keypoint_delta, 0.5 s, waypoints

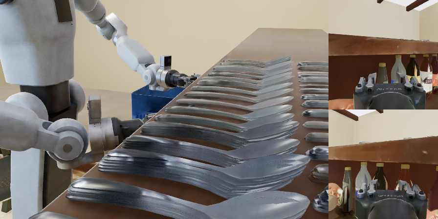R 70 264 730, 97 -7 21, 21 0 -98, 51. L 153 264 1117, 65 -7 -76, -76 0 -65, 51. Camera 494, 0 31 95, 100 0 0

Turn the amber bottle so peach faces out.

R487500498501501499500501489 L501500501494501495502501500
